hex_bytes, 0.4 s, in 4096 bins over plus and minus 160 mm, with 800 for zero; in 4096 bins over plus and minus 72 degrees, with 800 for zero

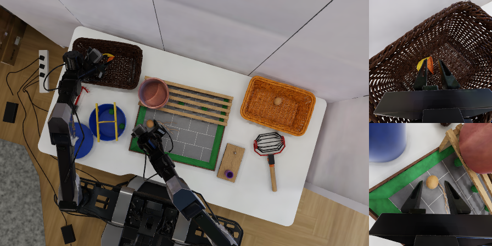R -148 1371 37, -24 72 65, 75 -29 60, 53. L -335 1347 324, 57 62 54, 69 0 -73, 29. Camera 1415, 0 100 4, 100 0 0

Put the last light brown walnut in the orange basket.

7CB7D888E8077FF804E3B800800800800800800B15
